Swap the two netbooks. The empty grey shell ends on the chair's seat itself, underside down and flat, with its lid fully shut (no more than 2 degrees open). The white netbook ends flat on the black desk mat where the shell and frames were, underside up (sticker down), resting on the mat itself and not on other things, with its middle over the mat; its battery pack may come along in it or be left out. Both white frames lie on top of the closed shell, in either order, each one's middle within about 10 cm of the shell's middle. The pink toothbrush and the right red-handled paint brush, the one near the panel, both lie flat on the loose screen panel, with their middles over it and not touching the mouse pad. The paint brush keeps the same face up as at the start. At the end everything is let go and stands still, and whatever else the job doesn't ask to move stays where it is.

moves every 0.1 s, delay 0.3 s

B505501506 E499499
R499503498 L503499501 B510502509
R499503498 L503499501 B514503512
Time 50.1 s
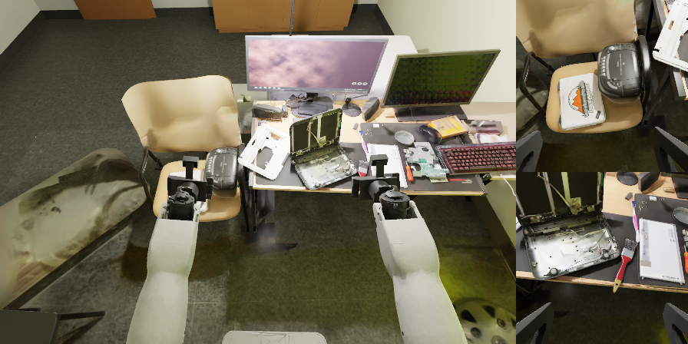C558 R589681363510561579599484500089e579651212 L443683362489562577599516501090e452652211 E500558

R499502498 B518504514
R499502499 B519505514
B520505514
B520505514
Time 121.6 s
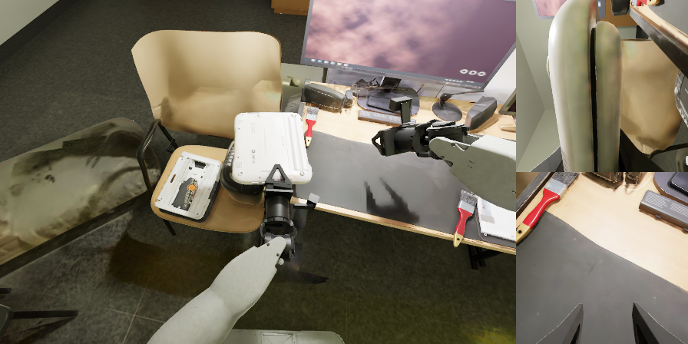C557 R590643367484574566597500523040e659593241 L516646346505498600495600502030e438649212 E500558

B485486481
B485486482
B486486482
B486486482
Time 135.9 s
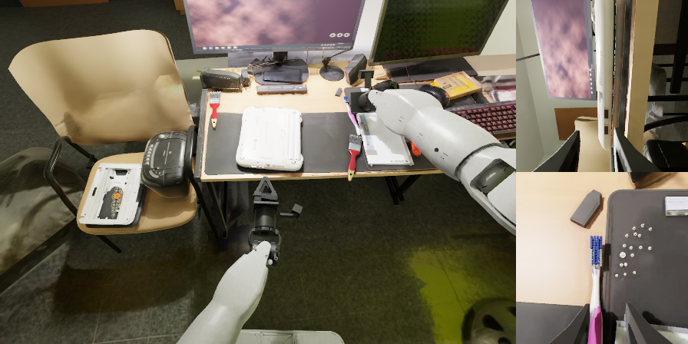C557 R588667431496576564600500506029e608599292 L505664348503495600496600505039e450650199 E500558

R499508500 L502497478500500501523
R500508500 L503499484500501501511
R499508499 L503501491500501500505
R496507499 L502502494
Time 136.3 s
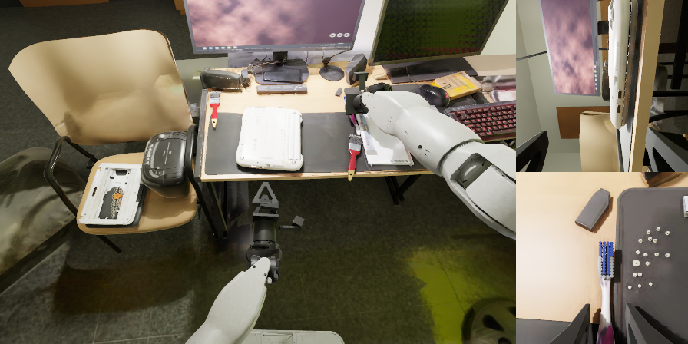C557 R586671433495576565600501506029e602599294 L505660338503495600495600505085e447649192 E500558

R495506499 L502502495
R496506498 L503502495
R497505498 L503502495
R497505498 L503502495
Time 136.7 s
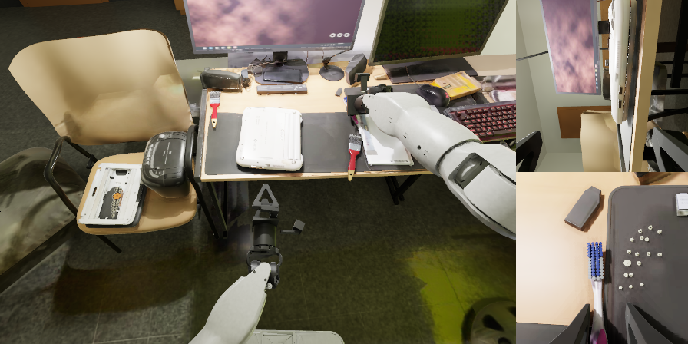C557 R588672433496576565600500506029e601599295 L505660337503495600495600505089e446649190 E500558

R497504499500499500472 L502502497
R497504499500499500472 L502502498
R497504499500500500485 L501501499
R498503498499500500491
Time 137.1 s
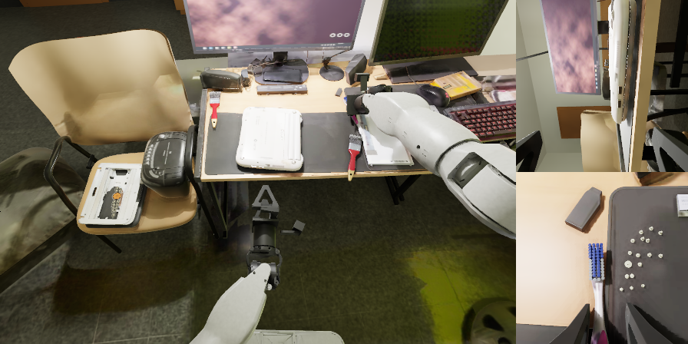C557 R588672434496576565600500506015e601599295 L505660336504496600495600504089e446649190 E500558

R499503498499500500491
R500503499500500500491
R500503499
R500502499
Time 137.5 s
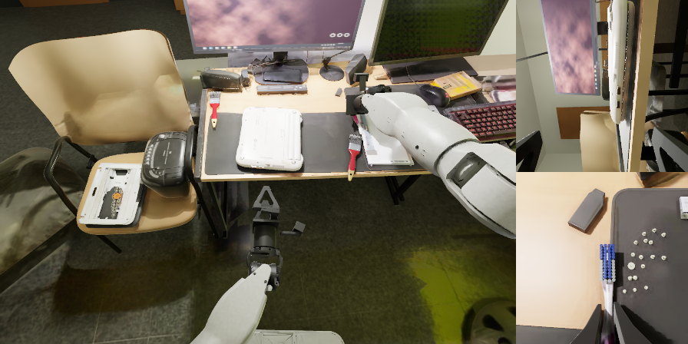C557 R587672434496575565600500506010e601599295 L505660336504496600495600504089e446648189 E500558

R500503499
R501503499
R501497499
R500491499
R499486499 Le506501496
R502482502 Le506501496
R504480504
R504483504
R502485504
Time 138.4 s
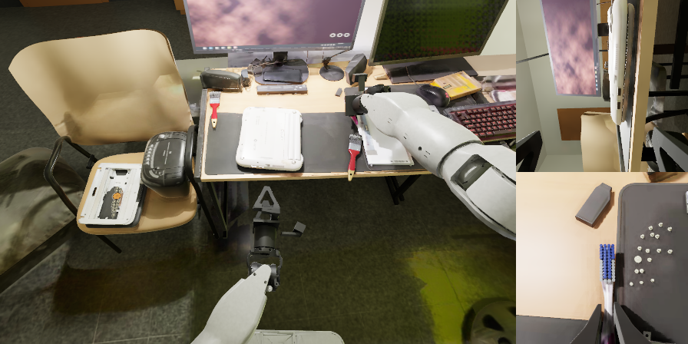C557 R586670432496577564600500507010e603599294 L505661335505496600495600505089e446648189 E500558

R501486504
R500485504
R501485504
R502485505
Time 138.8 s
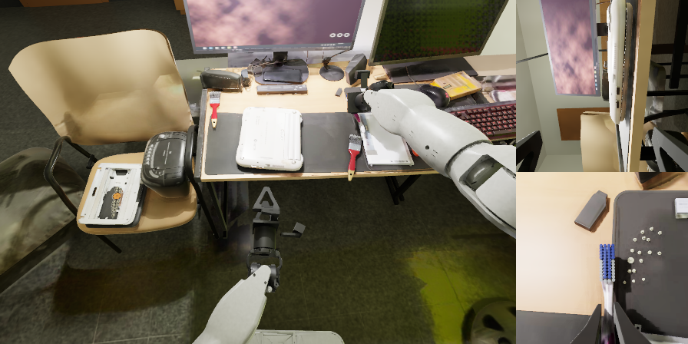C557 R586667431496577564600500507010e606598293 L506661335504496600495600504089e447648188 E500558

R503488505
R502490505
R501491505
R501491505
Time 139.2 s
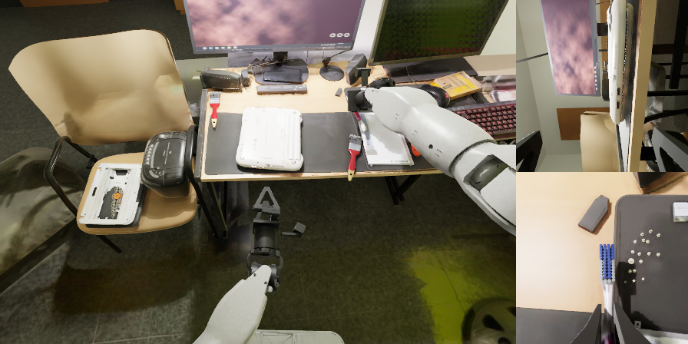C557 R586665431496577564600500507010e607598293 L506661335504496600495600504089e447648188 E500558

R501493505
R501496503
hold
hold
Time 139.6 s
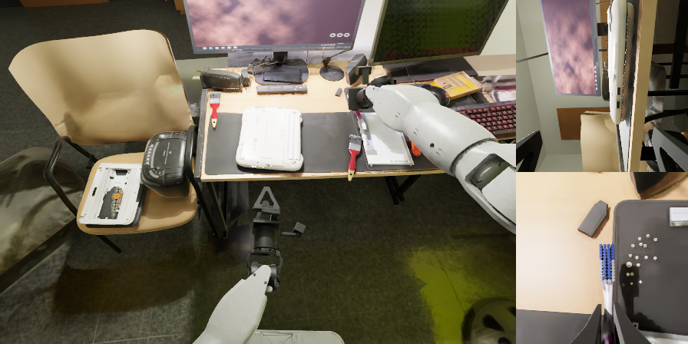C557 R586663432496576565600500507010e607597293 L505660335504496600495600505089e447648188 E500558

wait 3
R506501495
R513501489499501500491
R528499481500503500491
R538504473499504500491
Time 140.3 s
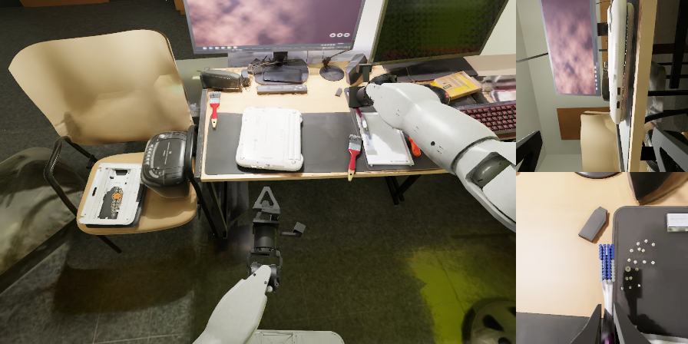C557 R586662433495576565600500507010e610597292 L505660335504496600495600505089e447648188 E500558

R544507468499505500491
R544506468499505499491
R542504468499504499491
R538503469500503500491
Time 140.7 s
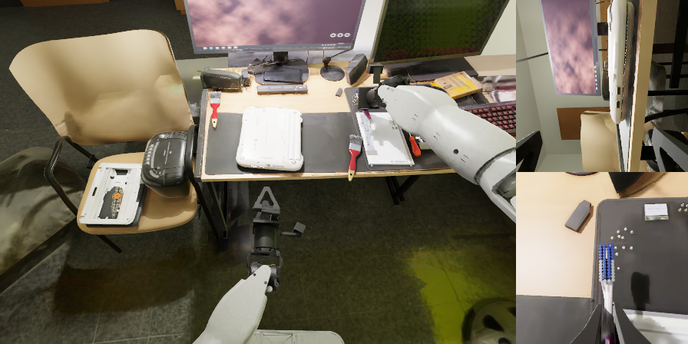C557 R597660424498576565600502502010e621598285 L505660335504496600495600505089e447648188 E500558

R537503471500503500491
R537505471499504499491
R528511479499503499491
R516516486
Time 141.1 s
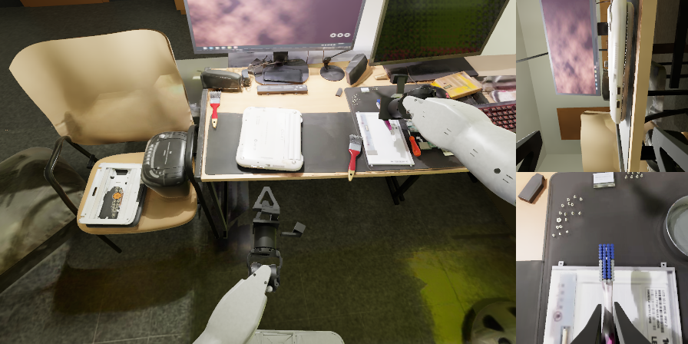C557 R611660413501576565600501497010e633599274 L505660335504496600495600505089e447648188 E500558

R505520494
R499522497
R496517499
R497512499
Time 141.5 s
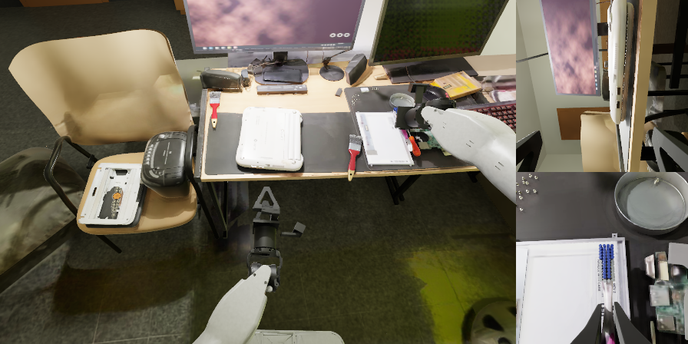C557 R620664407504576565600500493010e639599268 L505660335504496600495600505089e447648188 E500558

R499507500
R501505500
R500503500
R499502500
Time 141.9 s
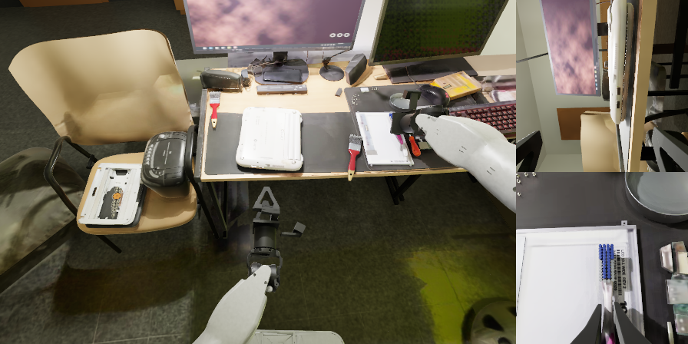C557 R619668407503577564600501494010e638601268 L505660335504496600495600505089e447648188 E500558

R499502500
R499502500
R499502500
R499502500
R499502500
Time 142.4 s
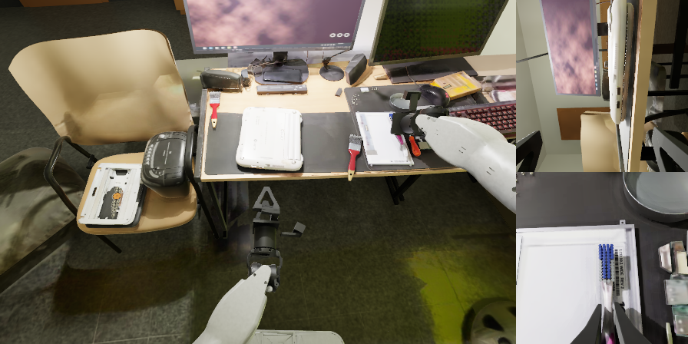C557 R619668407504576565600500494010e638601268 L505660335504496600495600505089e447648188 E500558

hold
R500501500500501500515
R500501500500500500515
R500501500500500500513
hold
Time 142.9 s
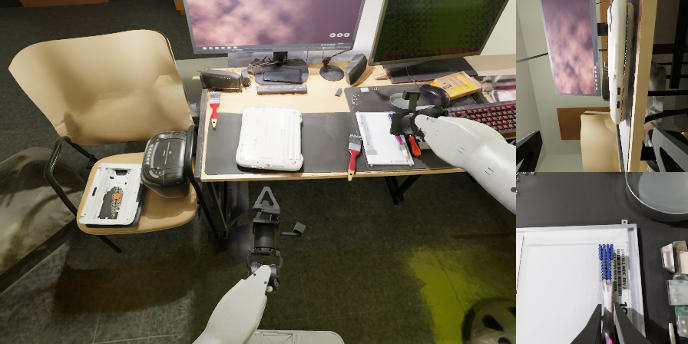C557 R619669407503576565600500494010e638601268 L505660335504496600495600505089e447648188 E500558

hold
hold
hold
R500494499
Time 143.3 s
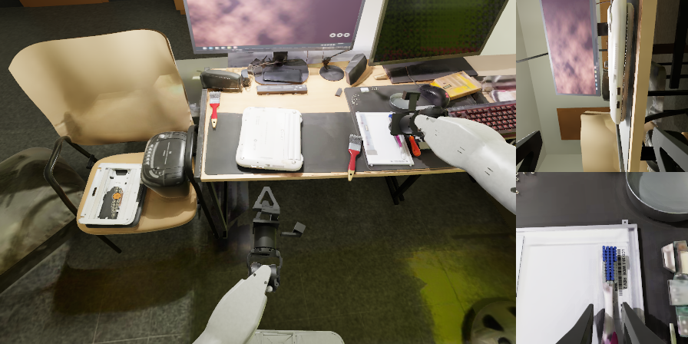C557 R619669407503576565600501494023e638601268 L505660335504496600495600505089e447648188 E500558

R500487498
R502476496
R501466494
R495470487501502500500
R488479481500503500500
R471496469499503501500
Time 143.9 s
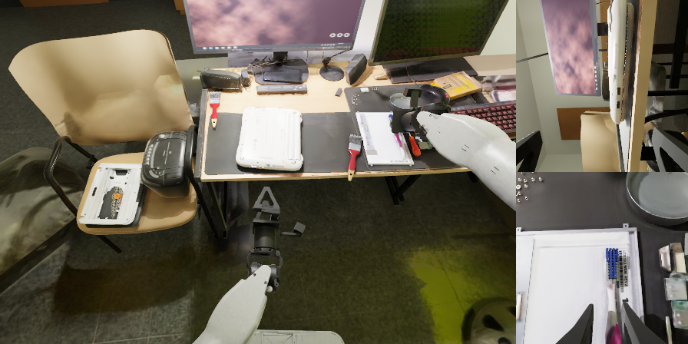C557 R618662405503577564600501494023e640600266 L505660335504496600495600505089e447648188 E500558

R462509460499505500500
R454514456499505501506
R455514456499505501506
R457510459499505501505
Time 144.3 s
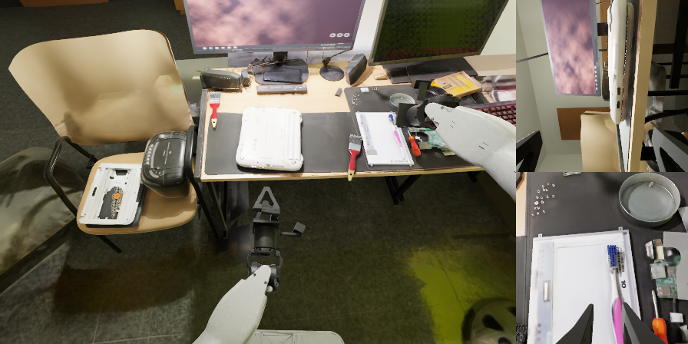C557 R612654397510575565599500486023e644600261 L505660335504496600495600505089e447648188 E500558

R458507460499506501500
R456507460499506501500e489523487
R458510460501503503500e513476509
R470508474500502501500
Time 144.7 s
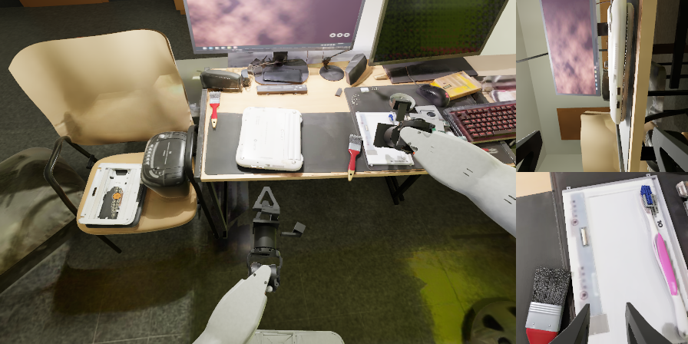C557 R596658381516576563597499477029e644605256 L505660335504496600495600505089e447648188 E500558

R477500478500504500500e524389567
R485487482503509498500e515369582
R487488479502509498505e510372580
R488496471501510497505e507381572
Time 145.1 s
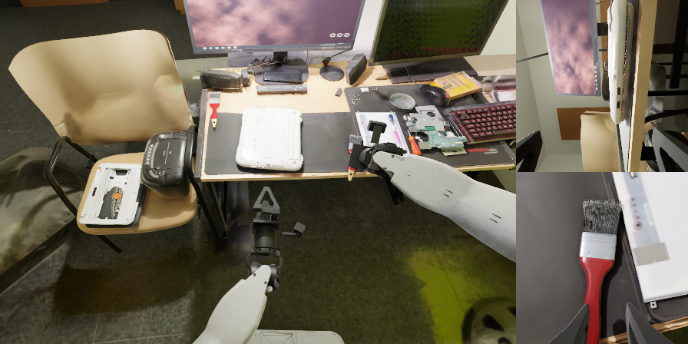C557 R580664369513578561597502477029e644604257 L505660335504496600495600505089e447648188 E500558

R496499470500510497500e506391562
R505499473500510496500e506401554
R513496478500510496500e506410546
R519494483501510495500e506420539
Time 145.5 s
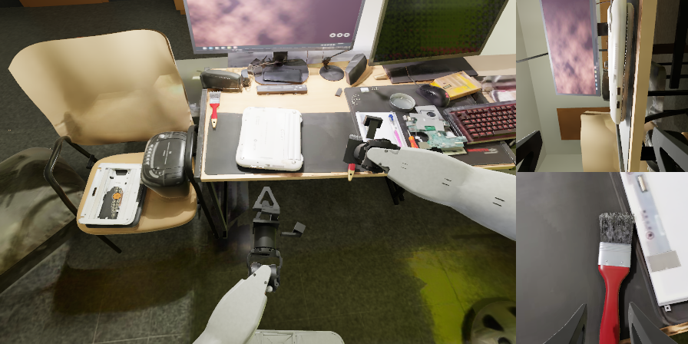C557 R574662370512577562597504476034e645593266 L505660335504496600495600505089e447648188 E500558

R522493486501510495500e505430532
R523493489501509495500e504441525
R521494491501507496500e504453518
R517492496501506497500e503465513
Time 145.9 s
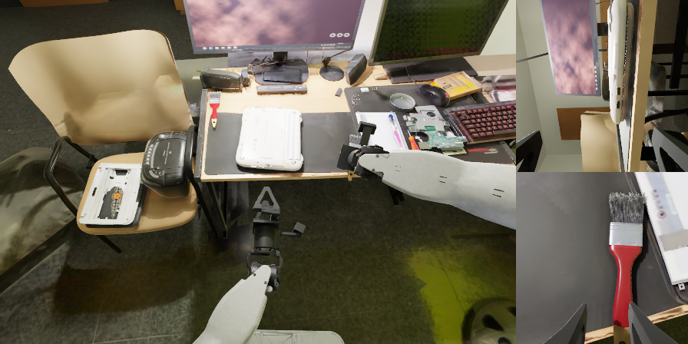C557 R572662366514577562596504474034e646583272 L505660335504496600495600505089e447648188 E500558

R512490501502504498500e502477508
R504490505
R498493505
R498499500
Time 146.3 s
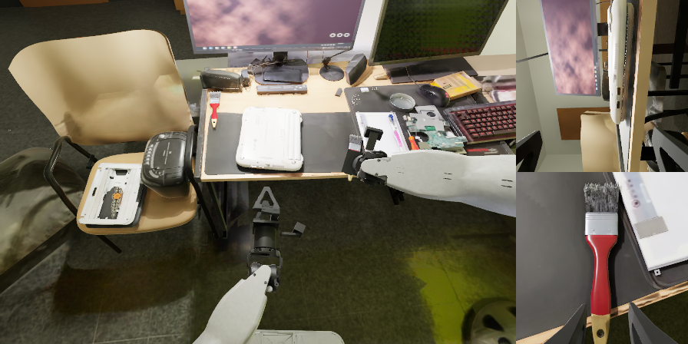C557 R578663363520577560595500467034e647574276 L505660335504496600495600505089e447648188 E500558

hold
hold
hold
hold
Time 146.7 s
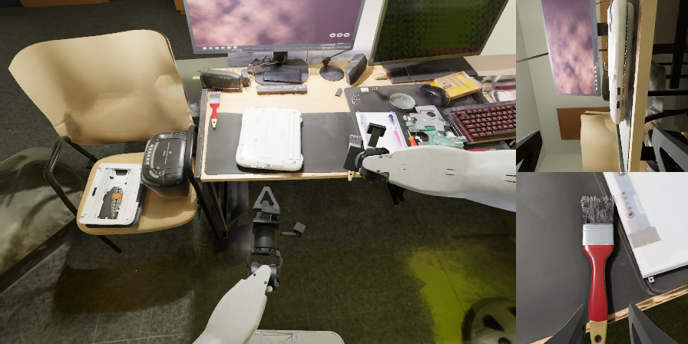C557 R577661364520576561594501467034e647571277 L505660335504496600495600505089e447648188 E500558

hold
R500503505
R501506511
R500512519500499500500e494522497
R503516525e492530495
R504524519e492533494
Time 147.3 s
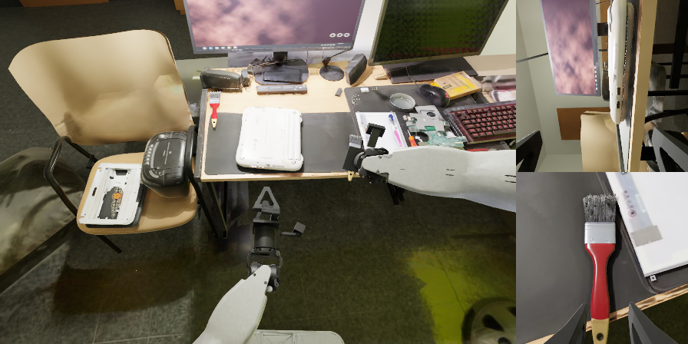C557 R576661365520576562595502468034e646573277 L505660335504496600495600505089e447648188 E500558

R506533509497500499500
R502530499497499500500
R499518500e496523492
R499510501e498523489
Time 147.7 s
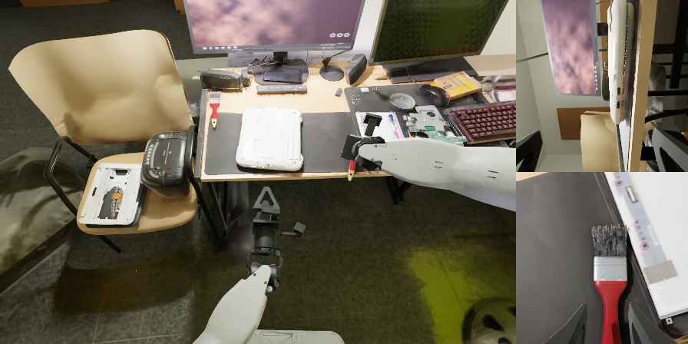C557 R579665375520575563595501468034e643580277 L505660335504496600495600505089e447648188 E500558

R501512499
R503519492
R503516493
R501507498e499512495
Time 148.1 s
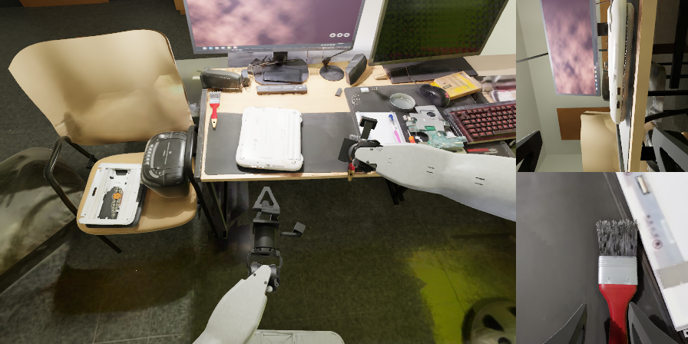C557 R576668377518575564595503470034e642586275 L505660335504496600495600505089e447648188 E500558

R500505500e498512494
R501507497
R502509495
R502506497499500499467
